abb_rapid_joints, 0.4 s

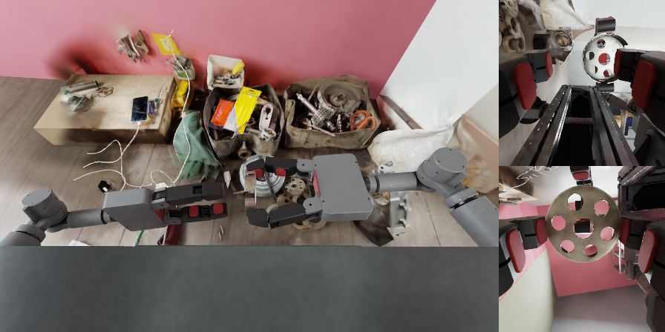R joints 114 -74 62 71 109 -71 -85, 405 -5 366, -3 99 -11, -99 -1 12, 106. L joints -83 -76 95 -76 -108 81 19, 399 83 309, 14 -99 0, 1 0 100, 106. Torso joints 34. Base. Camera 140 -2 948, 51 0 -86, 0 -100 0
T_ROB_R: MoveAbsJ [113.9,-73.8,61.7,71.5,109.2,-70.9,-84.6], vmax, fine, tool0;
T_ROB_R: g_MoveTo 106.0;
T_ROB_L: MoveAbsJ [-82.8,-75.7,95.1,-76.1,-107.8,81.4,18.9], vmax, fine, tool0;
T_ROB_L: g_MoveTo 106.0;
Set_torso [34.2];
Set_base [0.0,0.0,0.0];

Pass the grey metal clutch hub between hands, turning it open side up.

T_ROB_R: MoveAbsJ [114.0,-73.8,61.7,71.4,109.3,-71.0,-84.6], vmax, fine, tool0;
T_ROB_R: g_MoveTo 66.0;
T_ROB_L: MoveAbsJ [-82.1,-76.4,95.5,-77.7,-107.2,80.2,18.3], vmax, fine, tool0;
T_ROB_L: g_MoveTo 105.9;
